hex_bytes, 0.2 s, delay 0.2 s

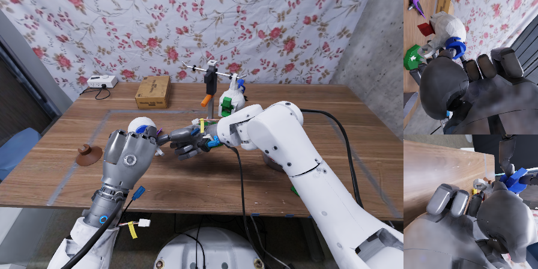R -139 398 338, -94 17 -30, 1 -86 -51, 29, tips -40 -141 235, -39 -179 235, -13 -138 139, 5 -143 129, 24 -148 124. L -152 344 319, -22 40 89, 18 -88 44, 11, tips -51 157 221, -51 176 222, -25 148 130, -6 152 122, 12 163 111. Camera 538, -1 73 69, 100 1 0

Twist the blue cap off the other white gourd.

82A85F6A18D47F3677A7C8008008008008008008008008008008008008008008007CF7FA8208E37567EEFFF800800800800800800800800800800800800800800800
